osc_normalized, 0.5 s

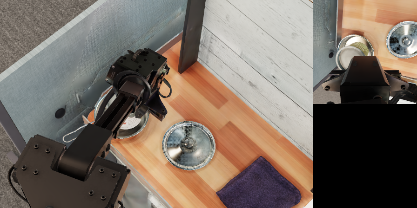R 241 167 94, -5 16 -99, 21 -96 -17, 8. Camera 17 -147 852, 30 35 -89, 76 -65 0

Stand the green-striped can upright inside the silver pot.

[-0.022, 0.007, -0.085, -0.008, 0.000, 0.008, 0.88]
